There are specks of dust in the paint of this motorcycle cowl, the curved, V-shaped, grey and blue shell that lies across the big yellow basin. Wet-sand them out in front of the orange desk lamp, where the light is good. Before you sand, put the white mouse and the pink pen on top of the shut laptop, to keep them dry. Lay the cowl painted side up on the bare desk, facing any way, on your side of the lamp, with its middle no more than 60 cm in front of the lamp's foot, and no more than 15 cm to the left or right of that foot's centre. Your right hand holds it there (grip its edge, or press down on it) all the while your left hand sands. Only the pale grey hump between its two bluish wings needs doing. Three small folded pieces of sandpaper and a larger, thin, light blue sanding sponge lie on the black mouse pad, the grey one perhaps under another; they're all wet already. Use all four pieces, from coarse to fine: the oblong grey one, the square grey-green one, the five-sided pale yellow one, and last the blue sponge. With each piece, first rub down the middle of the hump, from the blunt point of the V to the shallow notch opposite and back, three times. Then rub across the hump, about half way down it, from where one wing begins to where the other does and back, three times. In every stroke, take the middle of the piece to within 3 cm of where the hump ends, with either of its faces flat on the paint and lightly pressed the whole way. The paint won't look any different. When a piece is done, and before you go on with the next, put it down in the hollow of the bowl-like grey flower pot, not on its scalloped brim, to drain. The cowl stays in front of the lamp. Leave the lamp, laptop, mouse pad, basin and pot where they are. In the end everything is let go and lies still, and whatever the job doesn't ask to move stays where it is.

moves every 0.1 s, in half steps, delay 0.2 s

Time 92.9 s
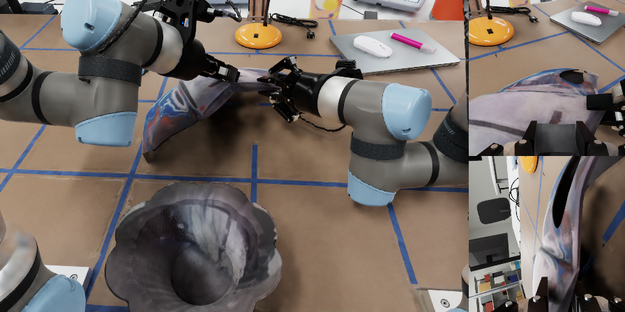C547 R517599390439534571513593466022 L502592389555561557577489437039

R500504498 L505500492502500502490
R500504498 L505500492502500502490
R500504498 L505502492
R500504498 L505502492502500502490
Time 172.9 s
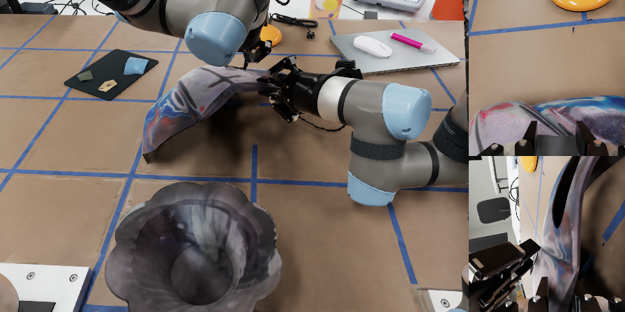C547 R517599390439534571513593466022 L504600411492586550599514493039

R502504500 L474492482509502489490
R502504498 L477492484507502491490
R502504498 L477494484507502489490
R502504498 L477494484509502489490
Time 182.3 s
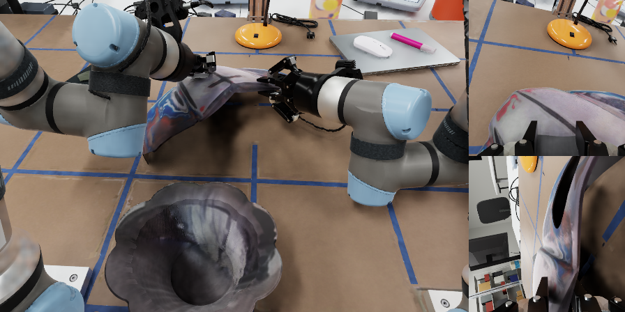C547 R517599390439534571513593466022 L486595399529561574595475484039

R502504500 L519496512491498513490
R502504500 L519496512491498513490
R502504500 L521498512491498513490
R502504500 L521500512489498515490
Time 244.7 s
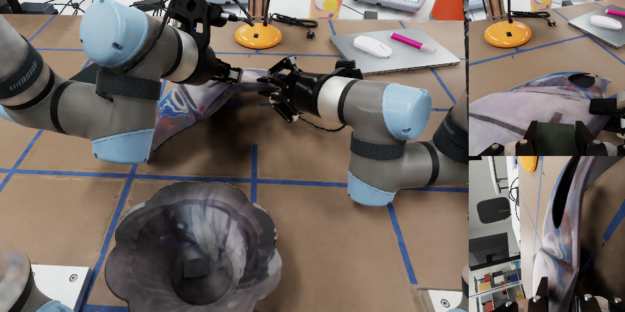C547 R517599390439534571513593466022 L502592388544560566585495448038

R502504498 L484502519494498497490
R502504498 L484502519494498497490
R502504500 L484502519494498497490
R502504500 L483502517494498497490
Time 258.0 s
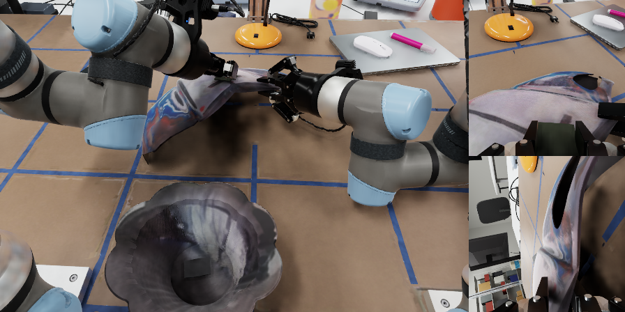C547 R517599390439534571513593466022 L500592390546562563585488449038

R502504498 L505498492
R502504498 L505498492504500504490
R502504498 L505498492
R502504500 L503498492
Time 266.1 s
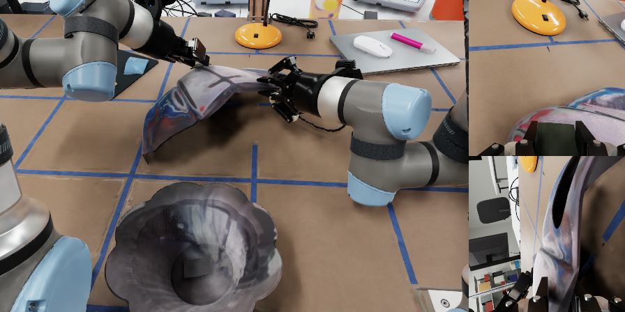C547 R517599390439534571513593466022 L485599414556567549582466454038

R502504498 L487508515489498493490
R502504498 L487508515489498493490
R502504498 L489506513492498495490
R502504500 L489506513492500495490
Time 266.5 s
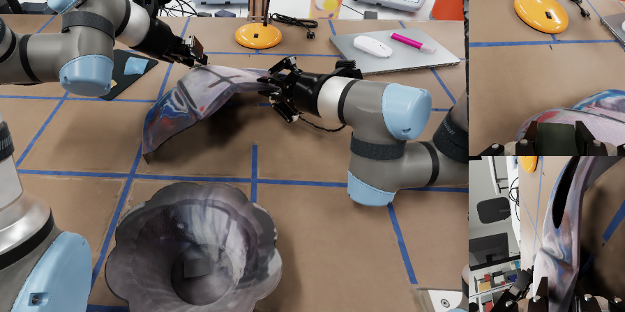C547 R517599390439534571513593466022 L483600415558567546581461456038

R502504500 L489506511494500495490
R502504500 L491506511494500495490
R502504498 L491506511494500495490
R502504498 L491506511494500497490
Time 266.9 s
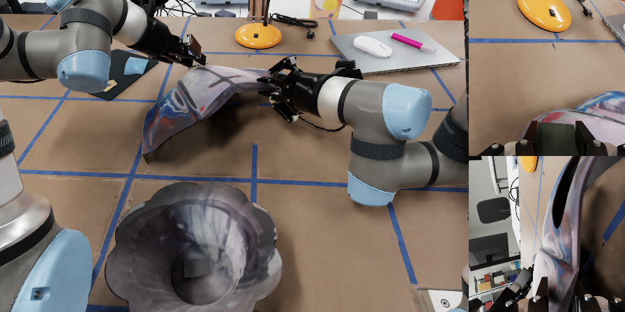C547 R517599390439534571513593466022 L482601417559568543580457458038

R502504498 L493504509
R502504498 L493504509496498496490
R502504500 L493504509
R502504500 L493504509
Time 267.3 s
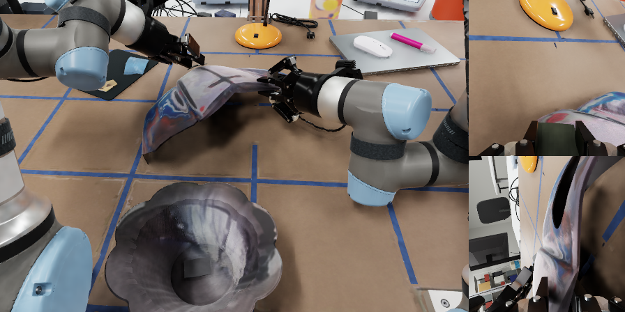C547 R517599390439534571513593466022 L482602418561568542579455459038

R502504500 L493504509496500496490
R502504498 L493504509
R502504498 L493504509
R502504498 L493504509496500498490
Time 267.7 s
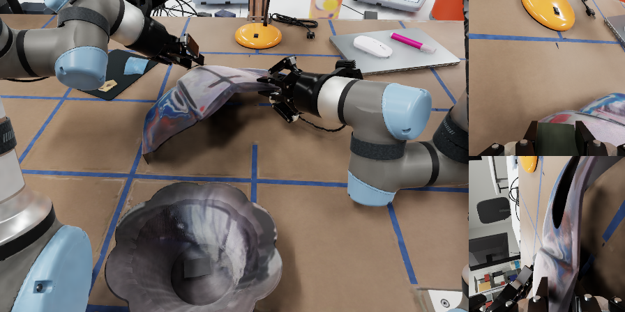C547 R517599390439534571513593466022 L481603418561568541579453460038

R502504498 L495504506
R502504500 L495504506496498498490
R502504500 L495504506
R502504500 L493504507496498496490
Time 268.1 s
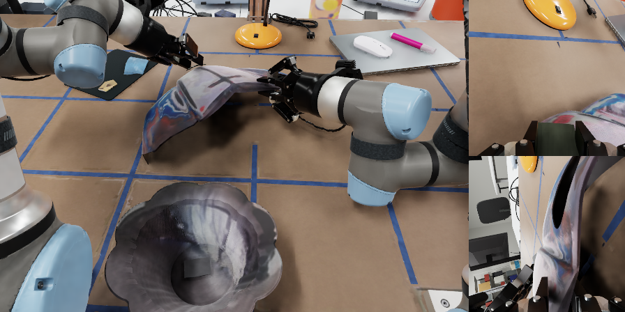C547 R517599390439534571513593466022 L481603419562568539578452460038

R502504498 L493506507
R502504498 L493504507
R502504498 L494504504
R502504498 L494502504
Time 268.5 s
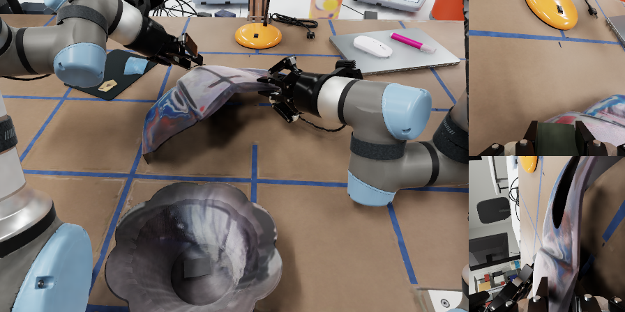C547 R517599390439534571513593466022 L481604419563568539578450461038

R502504500 L496502502
R502504500 L496500502
R502504500 L496500502
R502504498 L496500502
R502504498 L496500502
R502504498 L496500502
R502504498 L496500502
R502504500 L496500502
R502504500 L496500502
R502504498 L496500502
R502504498 L498498500498500498490
R502504498 L500494498496500496490
R502504498 L503490494496500496490
R502504500 L505486488
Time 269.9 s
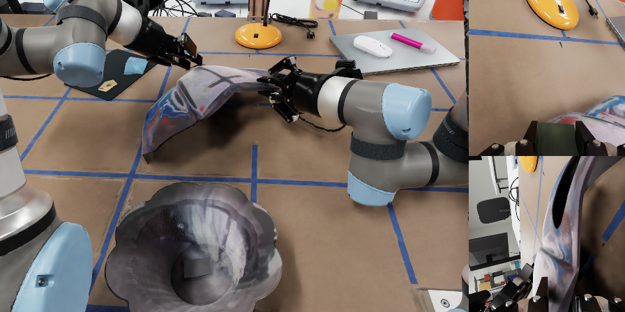C547 R517599390439534571513593466022 L480604420563567538577449462038

R502504500 L511482483500500500490
R502504500 L512480481504500502490
R502504498 L511484485
R502504498 L511484483508500505490
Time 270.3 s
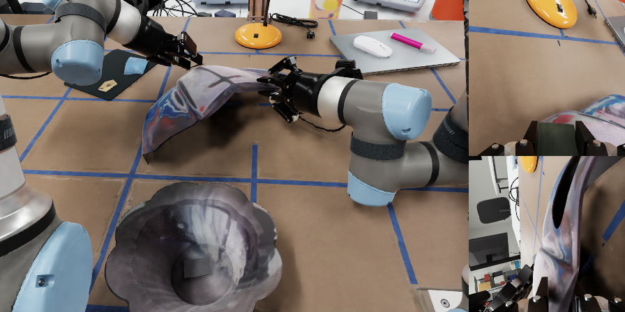C547 R517599390439534571513593466022 L481603419564567537577448463038

R502504498 L513484483513500509490
R502504500 L512484481515500511490
R502504500 L514484479517500513490
R502504498 L513486483513500509490
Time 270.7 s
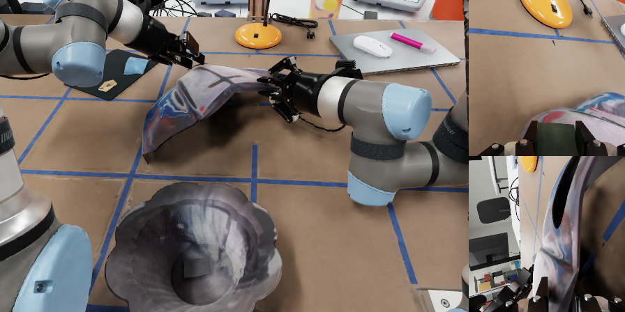C547 R517599390439534571513593466022 L482601417563567539578450461038

R502504498 L512486481513500509490
R502504498 L514486481515500509490
R502504498 L511490483513500507490
R502504498 L512490481513500509490
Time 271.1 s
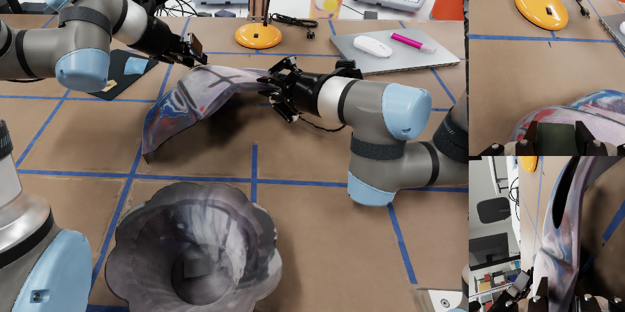C547 R517599390439534571513593466022 L484600414560568543580456458038

R502504500 L514490479513502509490
R502504500 L512490481511502507490
R502504500 L514490481511502507490
R502504498 L514490479511500507490
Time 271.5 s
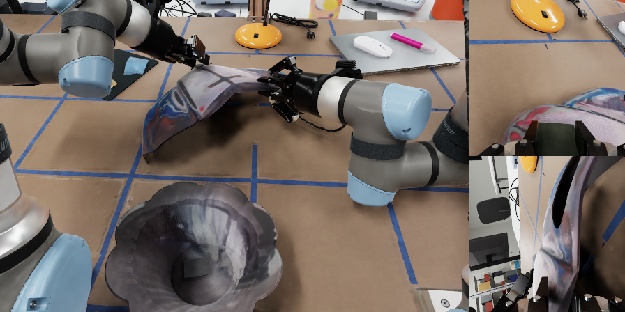C547 R517599390439534571513593466022 L485599412557567547581461456038

R502504498 L512492481511500507490
R502504498 L514490479511500507490
R502504498 L514490477511500507490
R502504500 L516490477509500507490
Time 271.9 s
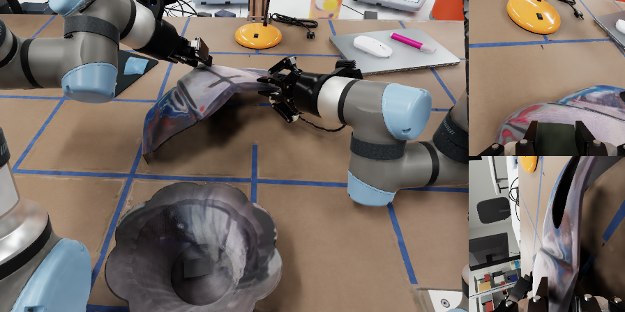C547 R517599390439534571513593466022 L487598410556567550582466454038

R502504500 L516490475509500507490
R502504500 L518490474509500507490
R502504498 L518490472509500507490
R502504498 L514492477508500505490
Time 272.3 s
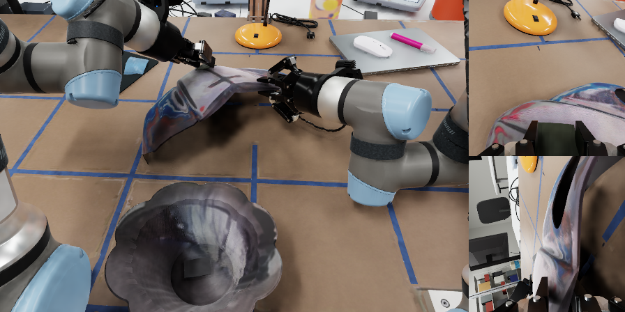C547 R517599390439534571513593466022 L488597408553566552583470453038

R502504498 L516492477508500505490
R502504498 L516492477508500505490
R502504500 L516492477508500505490
R502504500 L516492477506502505490
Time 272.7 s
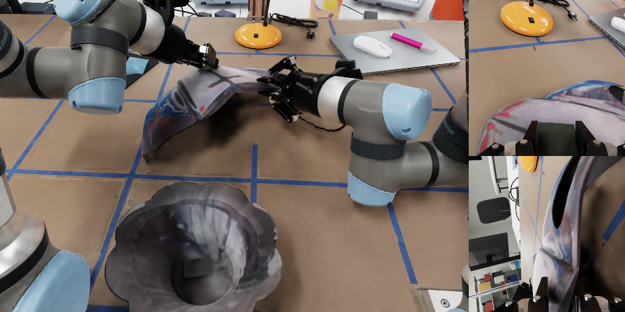C547 R517599390439534571513593466022 L490596405552566555584474452038

R502504500 L516492477506502505490
R502504498 L516492477506500505490
R502504498 L516492475506500505490
R502504498 L516492477506500503490
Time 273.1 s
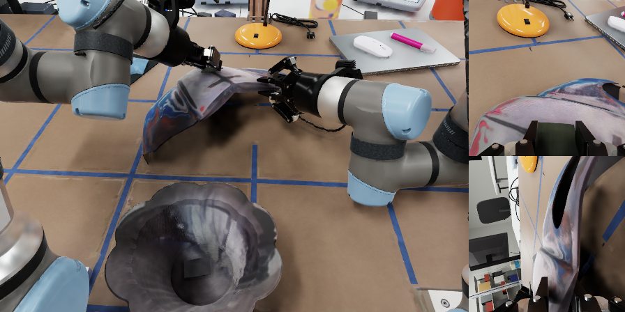C547 R517599390439534571513593466022 L492595402550565556584477451038

R502504498 L516492475506500503490
R502504500 L516492475506500503490
R502504500 L518492474504500504490
R502504500 L518492472504500504490
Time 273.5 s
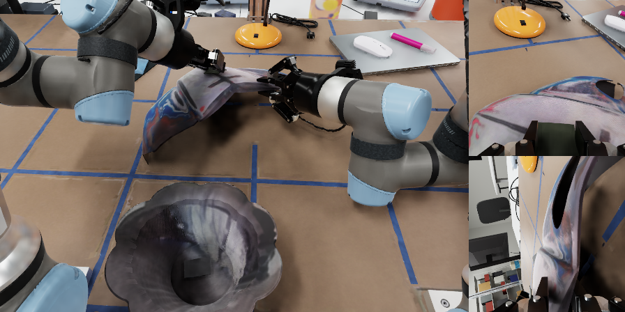C547 R517599390439534571513593466022 L494594399549565558585480450038

R502504498 L514494479
R502504498 L514494479
R502504498 L514494479504500502490
R502504498 L516494477
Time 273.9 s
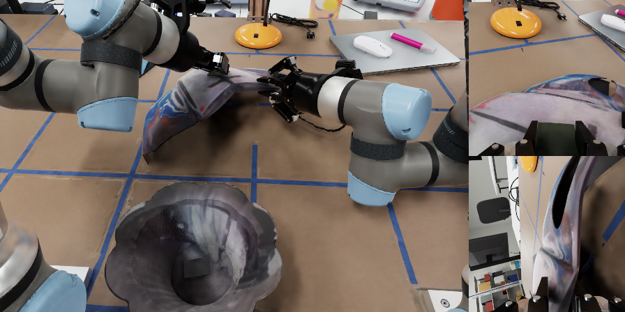C547 R517599390439534571513593466022 L496593397548564559585482450038

R502504500 L516494477506500503490
R502504500 L514494477506500503490
R502504500 L514494479506500503490
R502504498 L512494479506500503490
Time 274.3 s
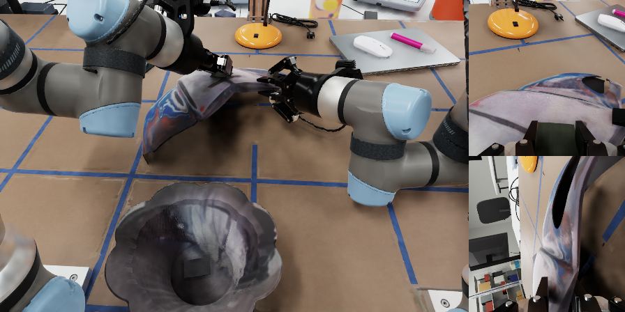C547 R517599390439534571513593466022 L498593394548564560585484450038

R502504498 L511494483506500503490
R502504498 L511494483506500503490
R502504498 L509496485506500503490
R502504500 L509496485506500503490
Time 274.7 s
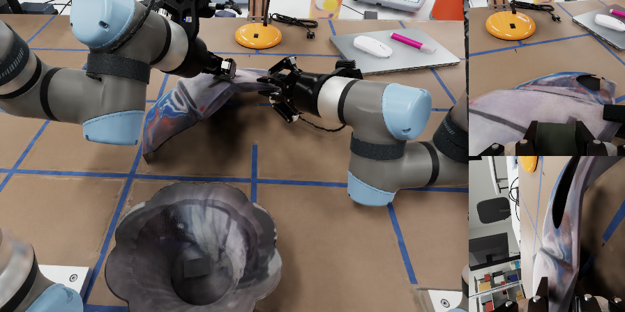C547 R517599390439534571513593466022 L500592392547563562585486449038

R502504500 L507496487506500503490
R502504500 L507496489504500504490
R502504498 L507498489504500504490
R502504498 L505498492
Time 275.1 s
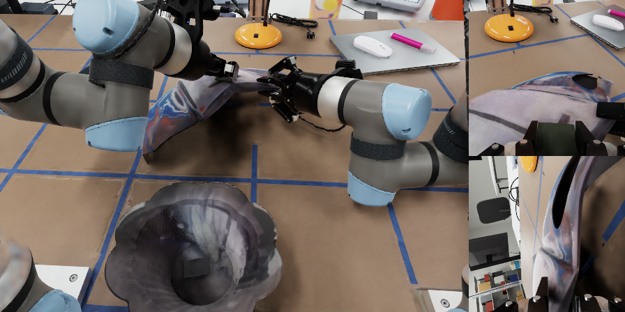C547 R517599390439534571513593466022 L501592390546562563585489449038

R502504498 L505498492504500504490
R502504498 L505498492
R502504500 L505498492
R502504500 L503498494504500502490
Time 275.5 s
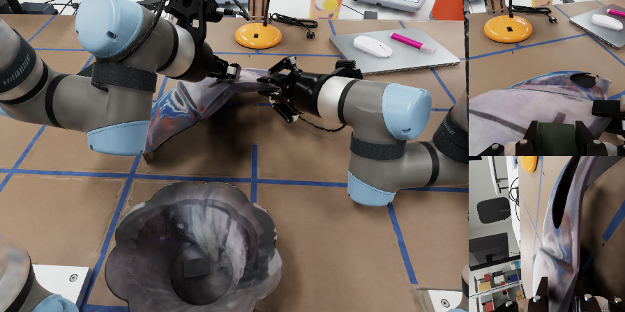C547 R517599390439534571513593466022 L502592389545562564585491449038

R502504500 L503500494
R502504498 L503500494504500502490
R502504498 L503500494
R502504498 L503500494504500504490
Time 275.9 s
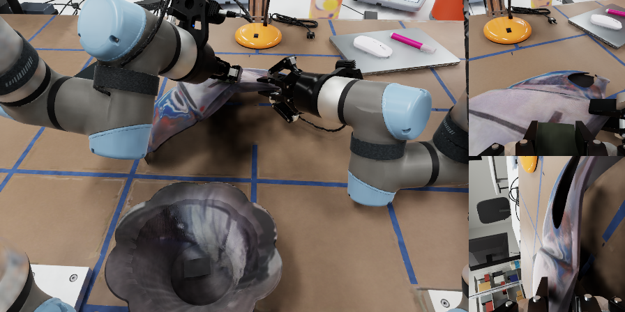C547 R517599390439534571513593466022 L502592388545561565585492449038

R502504498 L503500492
R502504500 L503500492
R502504500 L503500494
R502504500 L504500496
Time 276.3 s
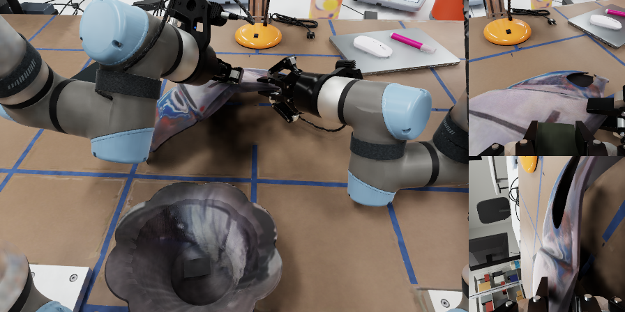C547 R517599390439534571513593466022 L503592387544561566586494449038

R502504498
R502504498
R502504498
R502504498
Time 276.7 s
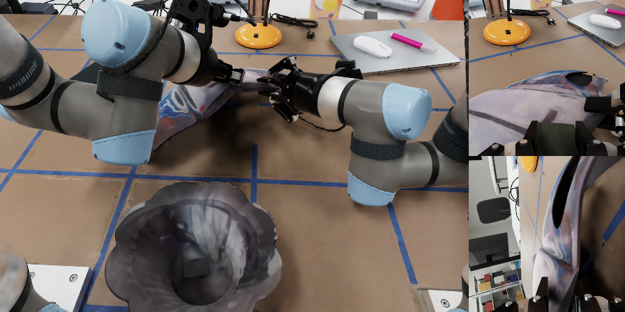C547 R517599390439534571513593466022 L503592387544561566586495449038

R502504500
R502504500
R502504500
R502504498
R502504498
R502504498
R502504498
R502504500 L498500502502500502490
R502504500 L496500504
R502504500 L493500509
R502504498 L491500511504500502490
R502504498 L489500515
R502504498 L485500517500500500490
R502504498 L486500519
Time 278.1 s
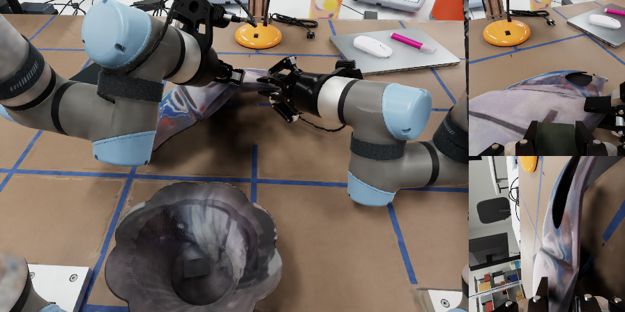C547 R517599390439534571513593466022 L503592387544560567585496448038

R502504500 L486500519496500498490
R502504500 L486500519494500497490
R502504500 L486500519494498497490
R502504500 L485500517494498495490
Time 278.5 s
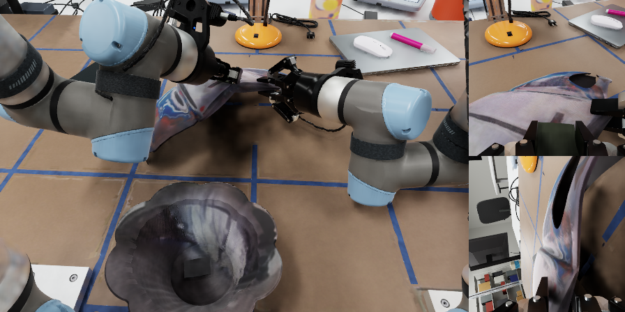C547 R517599390439534571513593466022 L502592389544560566585495448038

R502504498 L485500517494498497490
R502504498 L485500517494498497490
R502504498 L486500519494498497490
R502504498 L486500519
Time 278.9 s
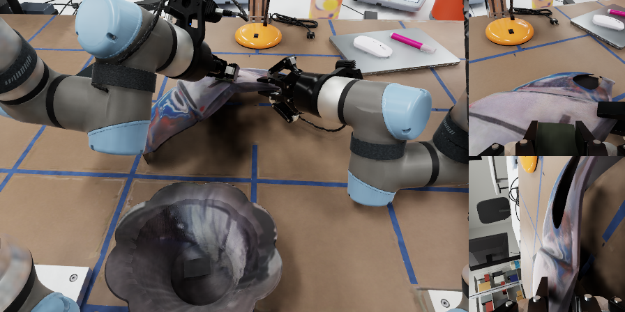C547 R517599390439534571513593466022 L501592391545561565585492448038

R502504498 L486500519
R502504500 L485502517498500496490
R502504500 L485500517
R502504500 L487502517498500498490
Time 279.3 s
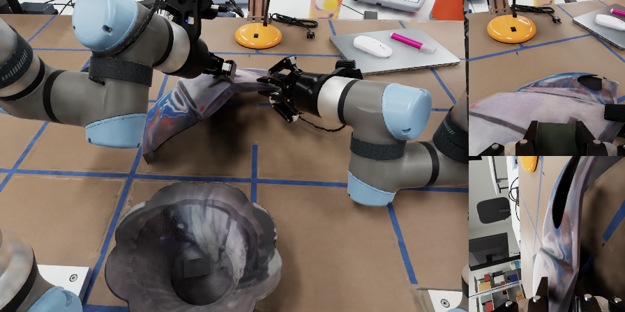C547 R517599390439534571513593466022 L499592392546562563585490449038

R502504498 L487502517
R502504498 L488502519
R502504498 L488502519498500498490
R502504498 L488502519
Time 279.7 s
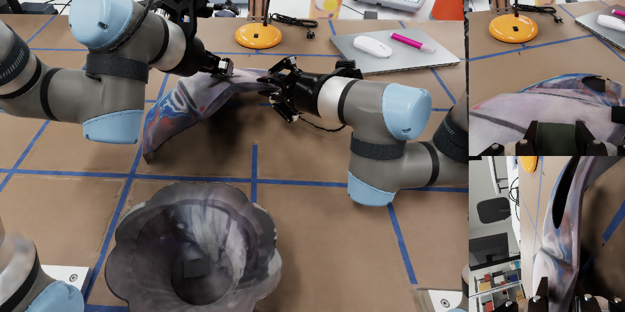C547 R517599390439534571513593466022 L498593394546563563585488449038

R502504498 L488502519
R502504500 L487502517498500498490
R502504500 L487502517
R502504500 L485504517498498498490
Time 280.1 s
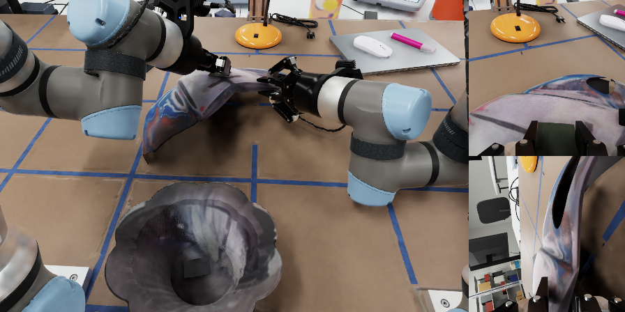C547 R517599390439534571513593466022 L497593396547563562585487449038

R502504498 L486504519
R502504498 L486504521496498498490
R502504498 L484504521
R502504498 L482506524496500496490
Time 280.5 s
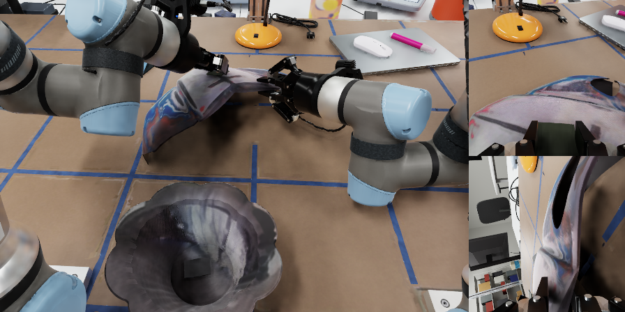C547 R517599390439534571513593466022 L495593398547563562585486449038

R502504500 L480506526494500497490
R502504500 L480506526496500496490
R502504500 L480506526496500496490
R502504498 L480506528496500496490
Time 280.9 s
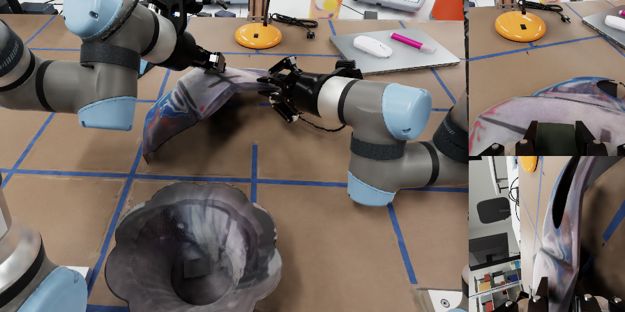C547 R517599390439534571513593466022 L494594401548564560585484449038

R502504498 L480506528494500497490
R502504498 L482506526496498496490
R502504498 L482506526496498496490
R502504500 L480506526496498496490
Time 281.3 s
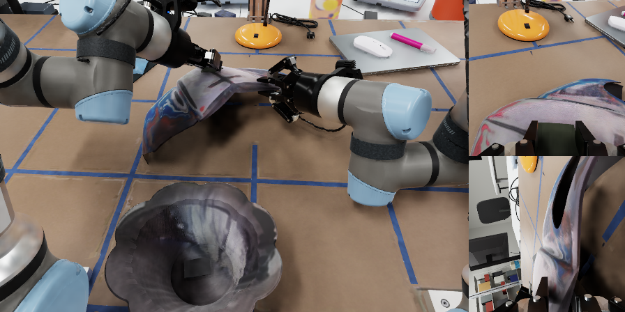C547 R517599390439534571513593466022 L492595403549564559584482450038

R502504500 L480506526494500497490
R502504500 L484506521
R502504498 L484506521496500496490
R502504498 L484506521494500497490
